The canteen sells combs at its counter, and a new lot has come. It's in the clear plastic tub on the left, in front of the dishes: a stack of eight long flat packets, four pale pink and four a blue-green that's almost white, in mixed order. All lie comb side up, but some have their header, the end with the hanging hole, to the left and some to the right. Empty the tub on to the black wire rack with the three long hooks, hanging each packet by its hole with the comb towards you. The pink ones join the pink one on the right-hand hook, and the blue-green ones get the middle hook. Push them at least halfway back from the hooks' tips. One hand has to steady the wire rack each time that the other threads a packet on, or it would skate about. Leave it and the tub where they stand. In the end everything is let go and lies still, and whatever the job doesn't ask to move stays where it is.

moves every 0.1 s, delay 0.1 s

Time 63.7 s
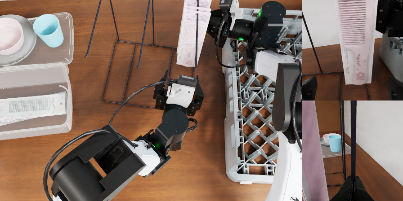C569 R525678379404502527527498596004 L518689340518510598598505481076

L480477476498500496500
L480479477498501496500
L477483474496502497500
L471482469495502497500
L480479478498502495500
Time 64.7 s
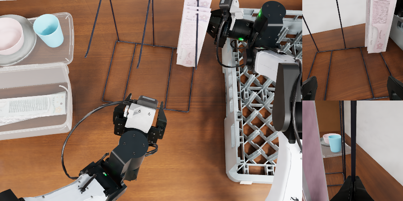C569 R525678379404502527527498596004 L496681320522526594597506476076

L470491490493508504500
L462490489493510505500
L465483491495513505500
L468487491494516507500
L474488493495517508500
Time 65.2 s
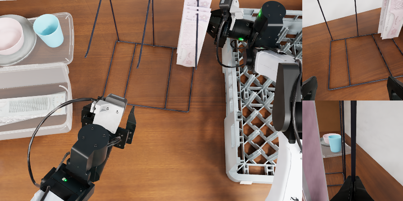C569 R525678379404502527527498596004 L478681316523541588595510470076

L477480496497519507500
L477473498498520507500
L478471498500519507500
L478471498501520507500
L475473498500521508500
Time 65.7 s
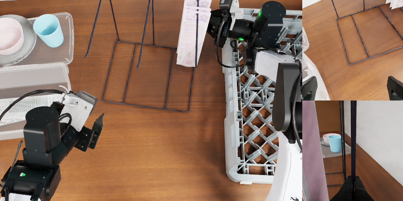C569 R525678379404502527527498596004 L461681313528559576589513457076

L475475499500520509500
L474477500500521510500
L471478501500521511500
L473479503502519511500
L471481505502520513500
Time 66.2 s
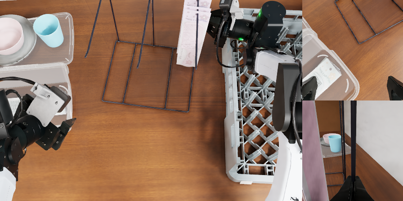C569 R525678379404502527527498596004 L446679311534572560579513440076

L468483505500521514500
L473485507501518512500
L471489509501518514500
L468492508498519515500
L462496511495519518500
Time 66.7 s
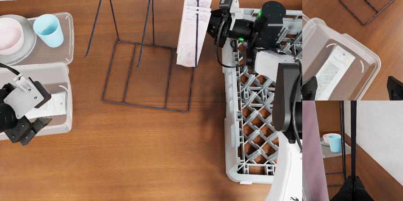C569 R525678379404502527527498596004 L433677312536581546564514425076

L460500513494520520500
L461503514493520521500
L462505514492519521500
L464507514490518521500
L465508514489518521500
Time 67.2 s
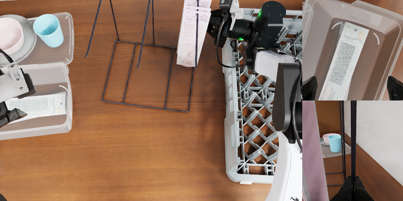C569 R525678379404502527527498596004 L419680318527592526542513410076

L466512515489518521500
L468515515489519521500
L475523512490517519500
L479528510491515516500
L483528508492512514500
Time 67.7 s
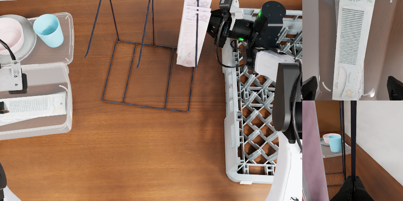C569 R525678379404502527527498596004 L407690324511599507521504402076

L488516506495508510500
L494512504498506507500
L498511504500504505500
L501516501500503503500
L504518496497502501500
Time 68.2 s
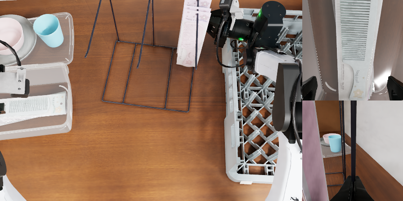C569 R525678379404502527527498596004 L402699326502600503514502401076

L505516496497502501500
L504513497
L504511497
L505510497
L505510498
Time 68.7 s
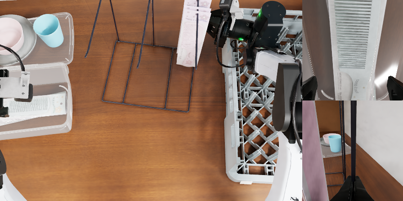C569 R525678379404502527527498596004 L402704326501600502513502401076

L505510498
L505508498
L505505497
L504502498
L504501498
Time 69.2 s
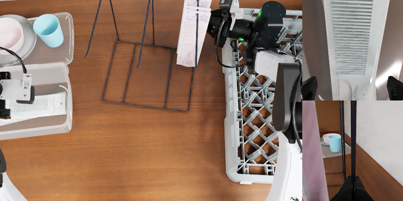C569 R525678379404502527527498596004 L402707326501600502513501401076

L504501499
L504501499
L504501498
L502501498
hold
hold
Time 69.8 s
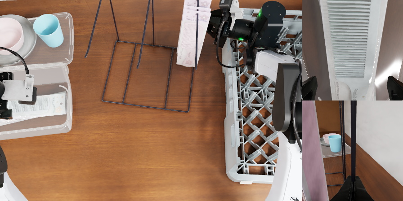C569 R525678379404502527527498596004 L403708325501600500512500401076

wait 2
L502503500
L502507500501500500500
L502507500
L502506501502500500500
L501506502
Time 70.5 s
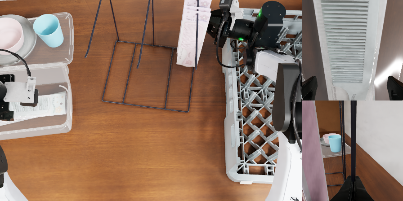C569 R525678379404502527527498596004 L404710325501600500512500401076

L502506502503500500500
L502506502503500500500
L502504501
L502500502
L501498503
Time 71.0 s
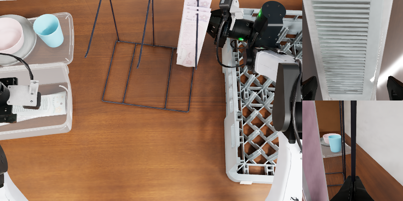C569 R525678379404502527527498596004 L404713325500600501511501401076

L501497504
L501497503
L501497503
L501497503
L501497503
L501496502
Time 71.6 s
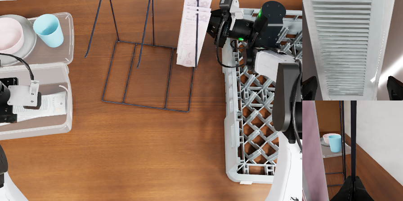C569 R525678379404502527527498596004 L404714325500600502511502401076

L501497502
L501497502
L501497501
L501497501
L500497501
L500496501
L499496501
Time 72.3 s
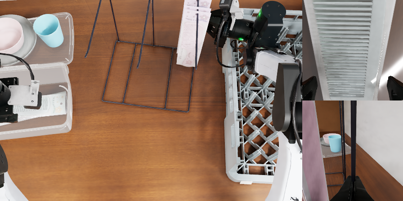C569 R525678379404502527527498596004 L404714325501600502511502401076

L499497501
hold
hold
hold
L500499500500499501460
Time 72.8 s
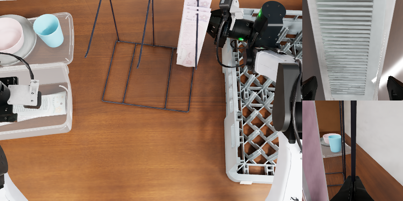C569 R525678379404502527527498596004 L404713325500600503511503401076

L500499500500499501460
L500500500500499501460
L499500500500500501460
L499500500500500500460
L499495499
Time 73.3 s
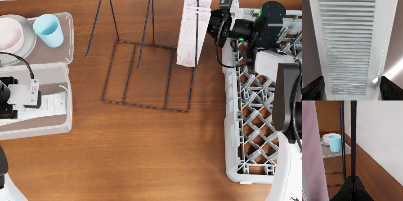C569 R525678379404502527527498596004 L405713326500600503511503401061

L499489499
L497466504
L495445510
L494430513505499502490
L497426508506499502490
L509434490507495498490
